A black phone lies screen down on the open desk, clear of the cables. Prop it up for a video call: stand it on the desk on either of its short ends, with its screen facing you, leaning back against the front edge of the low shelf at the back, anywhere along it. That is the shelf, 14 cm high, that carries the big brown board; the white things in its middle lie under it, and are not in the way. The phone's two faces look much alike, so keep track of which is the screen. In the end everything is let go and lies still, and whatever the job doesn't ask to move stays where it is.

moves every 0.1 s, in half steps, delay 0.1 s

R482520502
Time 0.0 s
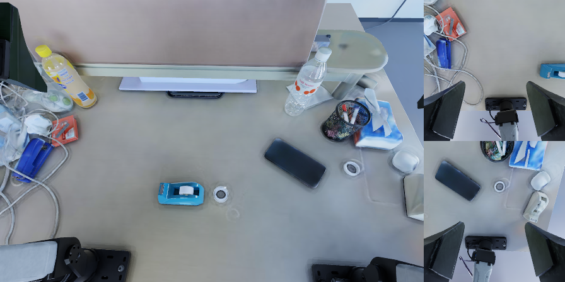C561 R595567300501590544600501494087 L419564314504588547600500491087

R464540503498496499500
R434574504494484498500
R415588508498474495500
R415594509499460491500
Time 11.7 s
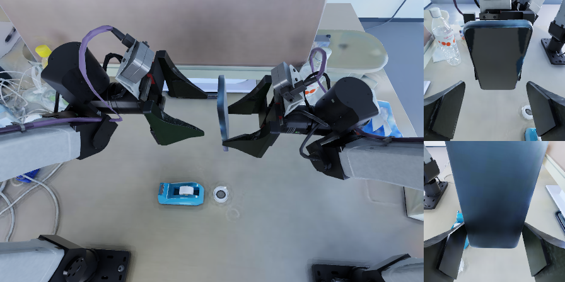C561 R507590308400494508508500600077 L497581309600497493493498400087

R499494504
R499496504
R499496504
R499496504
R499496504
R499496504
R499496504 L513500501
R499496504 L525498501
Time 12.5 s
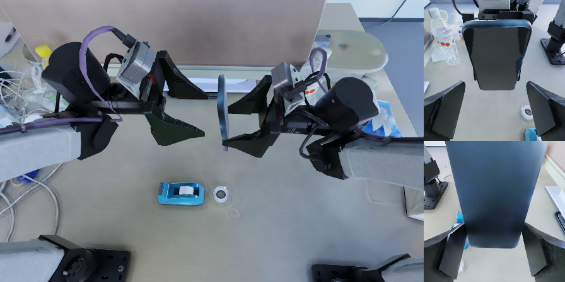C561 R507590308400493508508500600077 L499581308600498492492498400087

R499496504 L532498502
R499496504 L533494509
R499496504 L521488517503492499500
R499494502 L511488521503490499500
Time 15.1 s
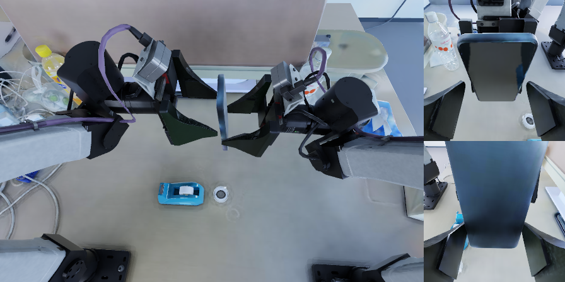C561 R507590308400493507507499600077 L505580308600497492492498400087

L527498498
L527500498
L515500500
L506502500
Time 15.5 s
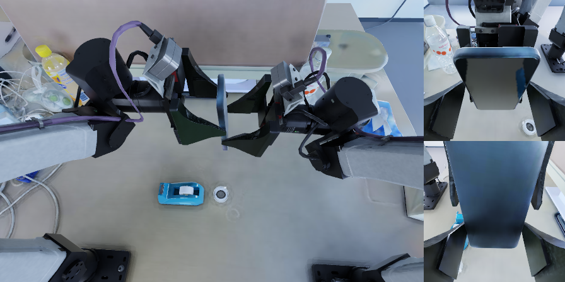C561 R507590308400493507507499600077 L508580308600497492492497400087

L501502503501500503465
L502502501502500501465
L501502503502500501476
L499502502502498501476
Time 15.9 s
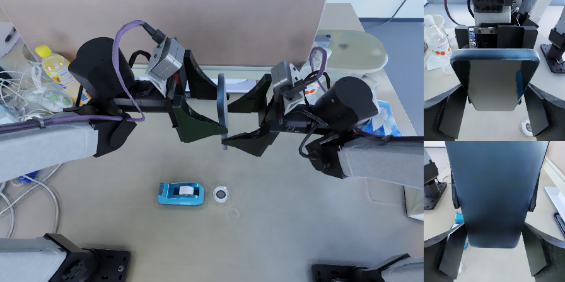C561 R507590308401493508508499600077 L509580308600497492492497400077

L499502502502498501476
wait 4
R499500497500500500514
R499500497500500500511
R501500498500500500509
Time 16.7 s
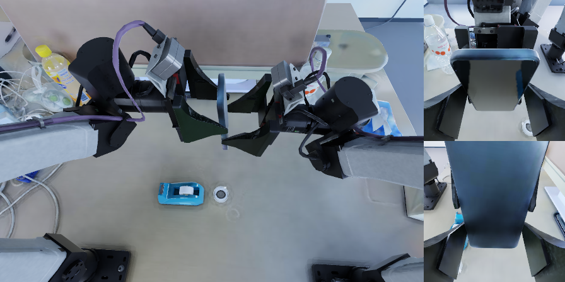C561 R507589308401493508508498600086 L508581308600499493493496400077

L501494498
R501506498 L501490496
R499508497 L500490494503504497490
R510508495 L484490496503504497490
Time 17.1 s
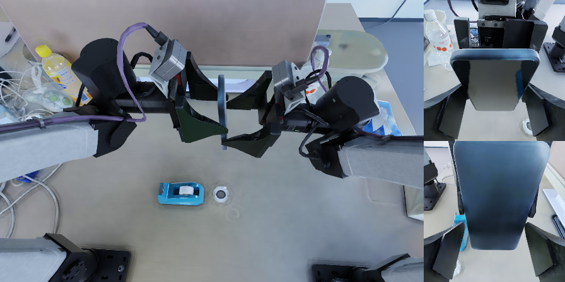C561 R507589309401492508508497600086 L508581309600499494494496400077

R519510495 L466492499503504497490
R537510493495502496500 L437496507503500497490
R553514491493506495500 L410500516501496498490
R559516487489520489500 L387504531500478500490
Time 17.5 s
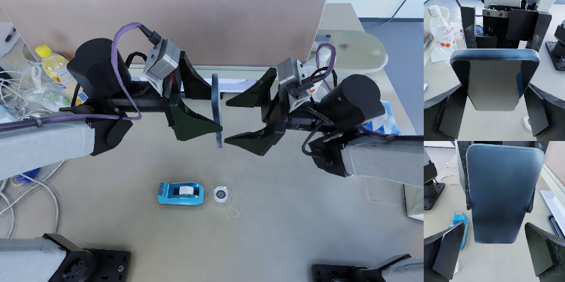C561 R512585309401491511511493599086 L499585314600501502502493400077

R556528483482534485500 L375498539501464503490
R546532486478544480500 L382500544502452507490
R545542500475554477500 L391508552498444510490
R542560512468554477500 L404522559494438510490
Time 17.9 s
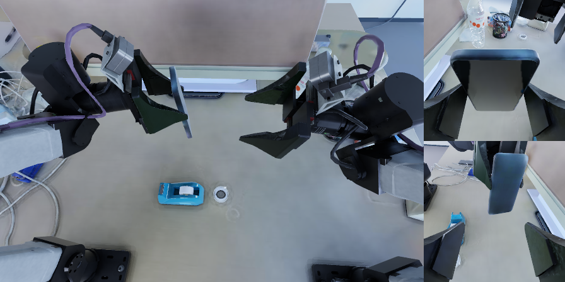C561 R518578306403493524525490596086 L483585322597504524525493403077

R540572513466552476500 L408532565489432511490
R534578511466542478500 L413534569489428511490
R532574506469534479500 L414528571491426512490
R526572504474524483500 L414520576496424511490
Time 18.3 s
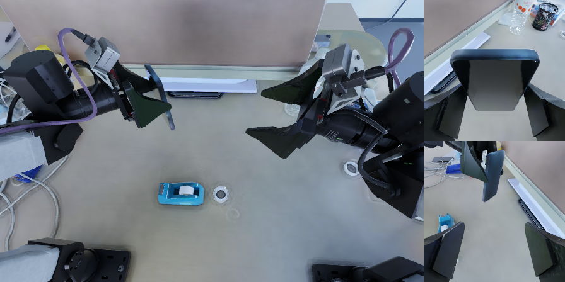C561 R522578308410500544544494590086 L470593333582515556558489419077

R517568500477514487500 L413518580497422512490
R511564500481508488500 L411516583497422512490
R508560497483506489500 L415518585498422510490
R508556497485506490500 L418524594499420508490
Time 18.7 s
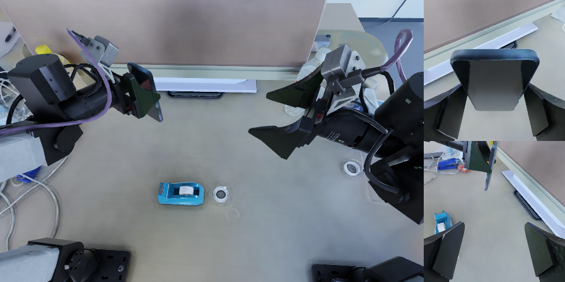C561 R524580308412504548548497588086 L457600344552526581585494448077

R506552496486504492500 L425520604500420506490
R506550496488504493500 L438504609507430503490
R504548495488504493500 L444490609513438501490
R504548495488504493500 L463480593519456495490
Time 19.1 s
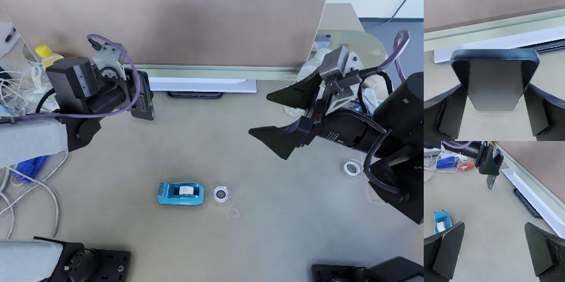C561 R524580308413504548548497588086 L445614357515541590598502482077

R504548495488502493500 L481472581523470492490
R504548495488502493500 L497456561527484487490
R505548493488502493500 L507446548527492487490
R505548493488502493500 L512446535525496486490
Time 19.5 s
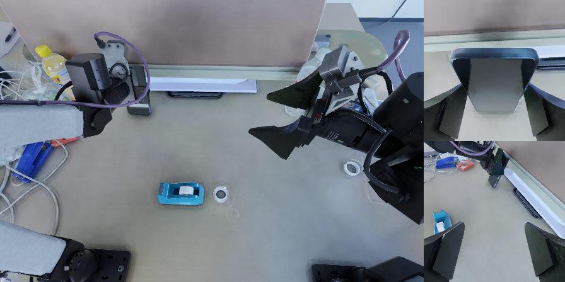C561 R524580308413504549548497587086 L442616362506540591600504491077

R505548493488502493500 L514446531525498486490
R505548493488502493500 L514446531525498486490
R505548493488502493500 L515448532523500485490
R504544495490502494500 L515448532523500485490
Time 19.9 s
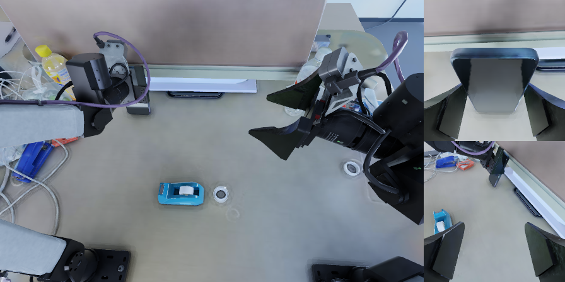C561 R524583308413507549549499587086 L442616362505540592600505492077

R503532497491502494500 L516448530523500485490
R502518501495502496500 L516446530523500485490
R499512502 L516446530523500485490
R499510502 L516446530523500485490
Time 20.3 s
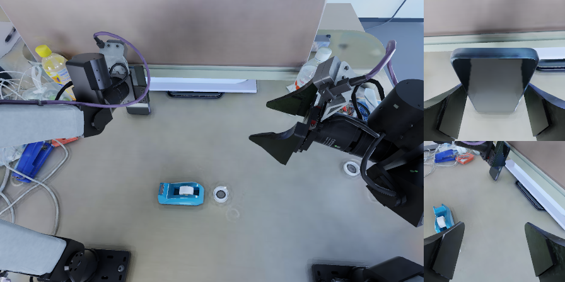C561 R525585308413509549549500587086 L442616362505540592600505492077

R499508502 L516448530523500485490
R498508499 L515446532523500485490
R498508499 L516448530522500487490
R498508499 L516450530522500487490
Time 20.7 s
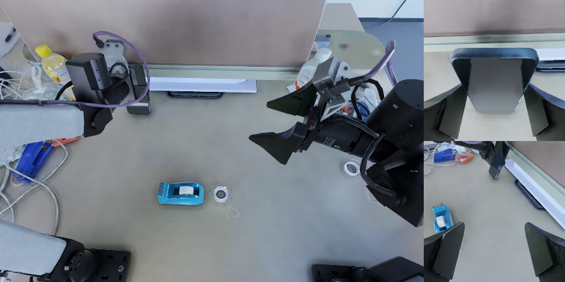C561 R525585308413509549550500587086 L442616362506539592600503493077

R498508499 L514450529521500489490
R498506499 L515450527521502489490
R498506499 L515450527523502490490
R500506500 L515450527523502490490
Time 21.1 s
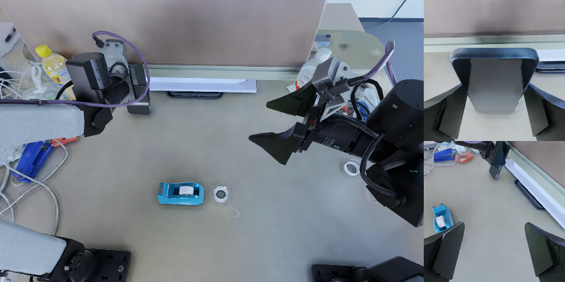C561 R525586308413509549549500587086 L442616363506539592600503493077

R500506500 L515450527521502489490
R500504500 L513454527521502491490
R500504500 L514454525521502491490
R500506500 L514454525521502491490
R500504500 L514454525521502491490
R500504500 L514454525521502491490
R500504500 L514462529521500491490
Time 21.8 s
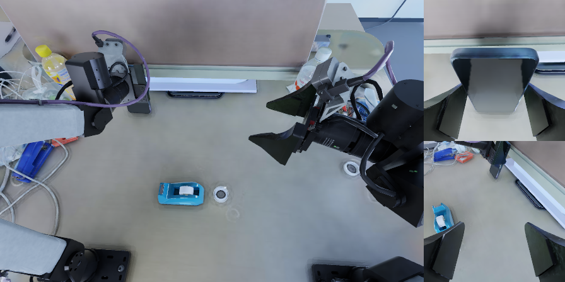C561 R525586308413509549549500587086 L442615363506538592600503493077

R499504502 L515472534518500492490
R499504502 L514482531516500493490
R500504500 L509486527513500494490
R500504500 L506480522513500494490
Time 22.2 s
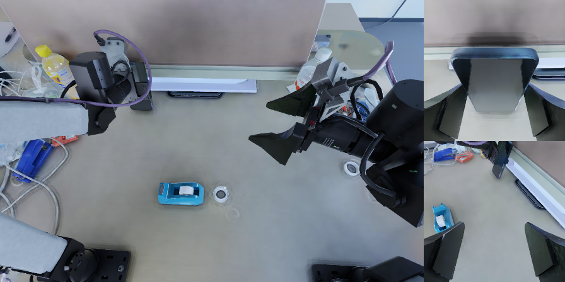C561 R525586308413509549549500587086 L443616366506536593600502493077

R500504500 L506476517513500494490
R500504500 L505476515513500494490
R500504500 L506476513512500496490
R500504500 L506476513512500496490
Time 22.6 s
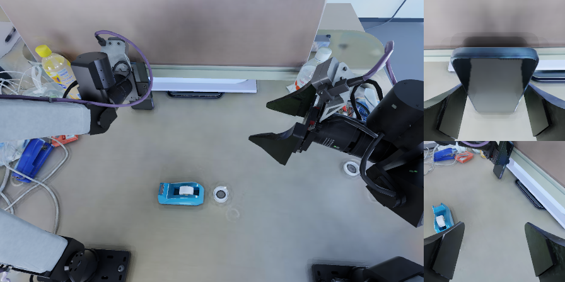C561 R525586308414509549549500587086 L443616367506535594600502493077

R500504500 L506476513510500495490
L504478512510500495490
L505478510510500495490
L505478510510500495490
L505478510510500495490
L505478510510500495490
L505478510510500495490
L505480510510500495490
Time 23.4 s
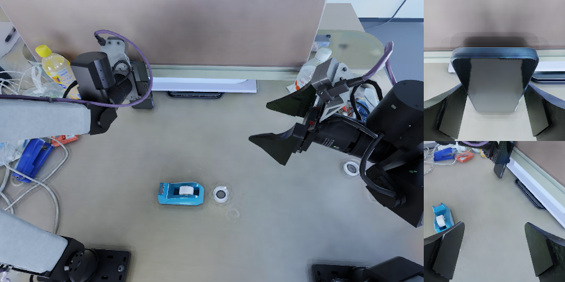C561 R525586308414510549549500587086 L443614367506532594600501493077

L503484508508500497490
L502492505
L503496503
hold
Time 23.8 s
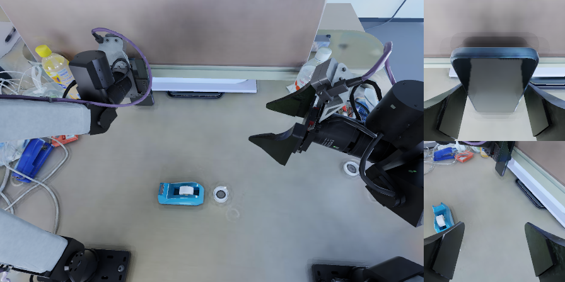C561 R525586308414510549549500587086 L443613368507530595600500493077

hold
L502506501498500499490
L501512503496500500490
L503516503
L501514503
L501516503496500500490
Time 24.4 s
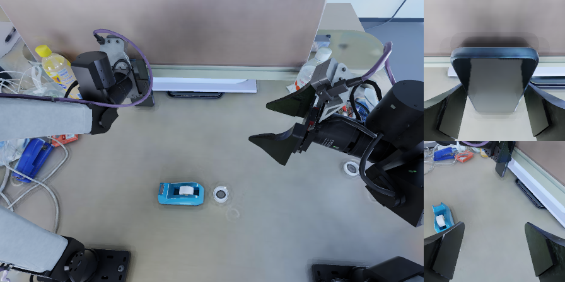C561 R525586308414510549549500587086 L444615368506532595600500493077

L501516503493500502490
L500516504493500502490
L500518500493500502490
L500524496491500501490
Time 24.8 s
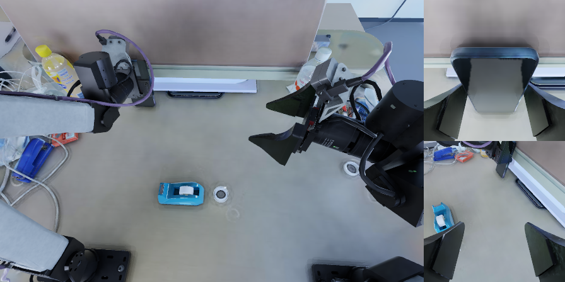C561 R525586308414510549549500587086 L444616369506532595600500493077

L500530494488500502490
L500534494488500502490
L500500500500500500490
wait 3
L500502500500500500514
L500502500500500500511
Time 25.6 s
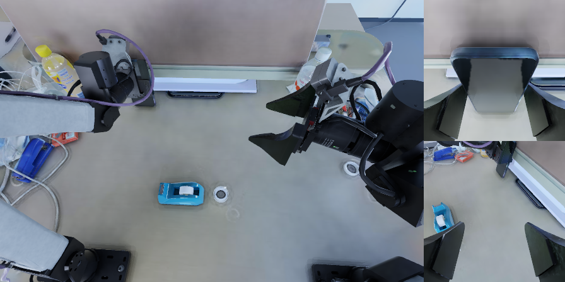C561 R525586308414510549549500587086 L444616369506532595600500493077

L500502500500500500510
L498512495
L498522488490500503500
L498524488490500503500
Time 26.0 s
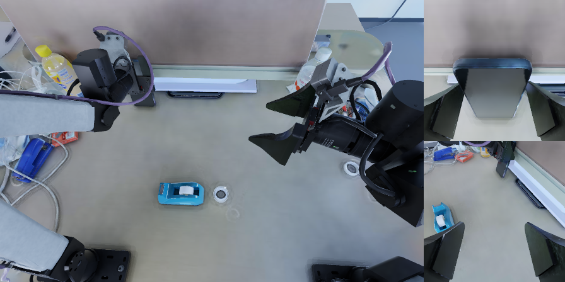C561 R525586308414510549549500587086 L444613371507527596600500493087

L498516484488500502500
L497506480490500503500
L496492466488500502500
L495478453488500502500
L492468428488500502500
L490474406488500502500
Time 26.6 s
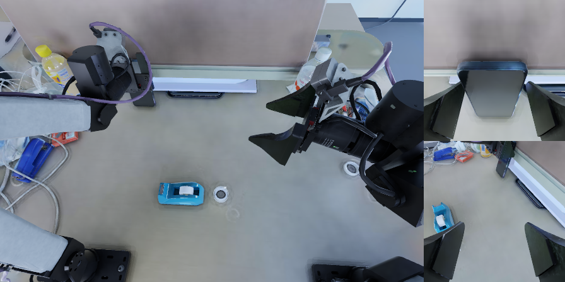C561 R525586308414510549549500587086 L444603368507523597600499493087

L487506385481500503500
L487528379477498504500
L486544393476498506500
L486550409476498506500
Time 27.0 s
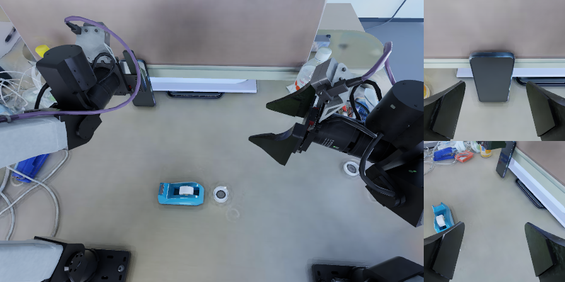C561 R525586308414510549549500587086 L444597355508521597600499492087

L487554435476498506500
L487558452476498506500
L489558463476498506500
L490558464479498505500
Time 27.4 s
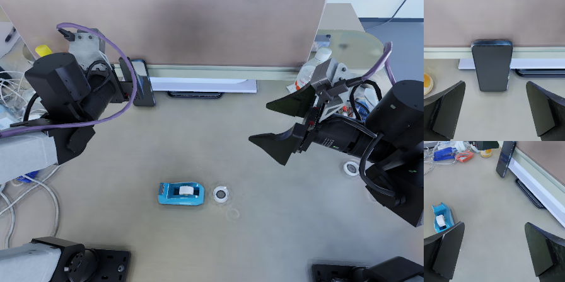C561 R525586308414510549549500587086 L443597352508523597600499492087

L490554466479498505500
L490554466479498505500
L492550467481500505500
L492550467481500505500
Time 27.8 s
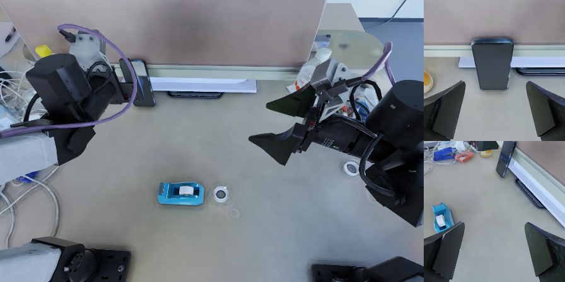C561 R525586308414510549549500587086 L443598351507523597600499493087

L492550467481500505500
L492550467481500505500
L492550467481500505500
L492544471483500504500
L495530481488500504500
L497516490493500502500
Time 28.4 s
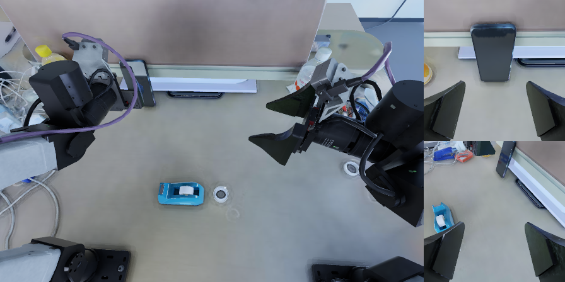C561 R525586308414510549549500587086 L442603348507529595600500493087

L498510495
L498508495
L498508495
L498508495
L498508495
L498508495
L498508495
L498506495
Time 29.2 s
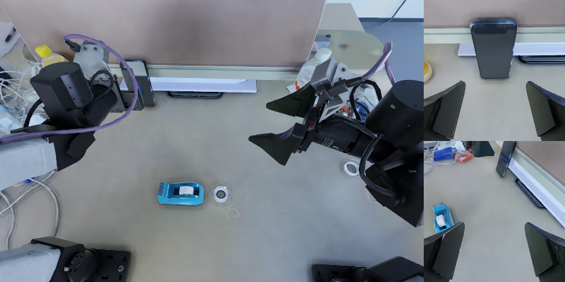C561 R525586308414510549549500587086 L442604348507530595600500493087

L499504497
hold
hold
hold
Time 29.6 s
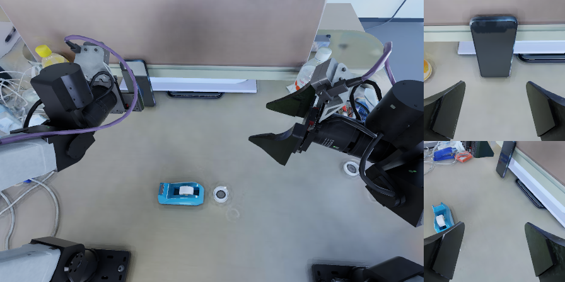C561 R525586308414510549549500587086 L442604347507531595600500493087

hold
hold
hold
hold
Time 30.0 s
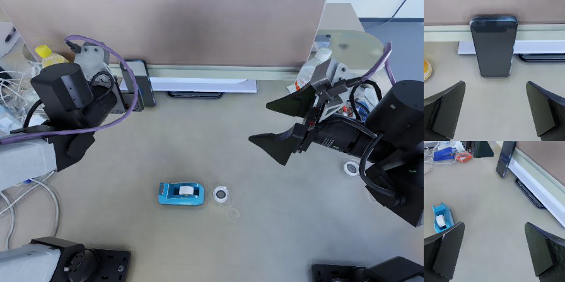C561 R525586308414510549549500587086 L442604347507531595600500493087

hold
hold
hold
hold
